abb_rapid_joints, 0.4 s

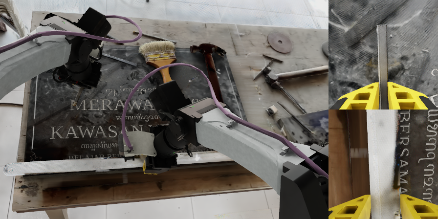R joints 31 101 64 -44 -16 -66, 265 -100 41, -3 30 -95, 99 14 2, 30. L joints -28 135 115 -53 -5 -16, 470 74 47, 29 -7 -95, -20 -98 1, 9. Camera 2 7 719, 51 -19 -84, -1 -98 22
T_ROB_R: MoveAbsJ [30.7,101.4,63.6,-44.3,-15.6,-66.2], vmax, fine, tool0;
T_ROB_R: g_MoveTo 29.6;
T_ROB_L: MoveAbsJ [-28.1,134.8,114.7,-53.0,-4.5,-15.7], vmax, fine, tool0;
T_ROB_L: g_MoveTo 8.5;

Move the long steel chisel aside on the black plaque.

T_ROB_R: MoveAbsJ [30.7,102.9,63.6,-44.1,-15.5,-66.2], vmax, fine, tool0;
T_ROB_R: g_MoveTo 0.0;
T_ROB_L: MoveAbsJ [-28.0,135.3,112.3,-50.4,-4.4,-15.7], vmax, fine, tool0;
T_ROB_L: g_MoveTo 0.0;
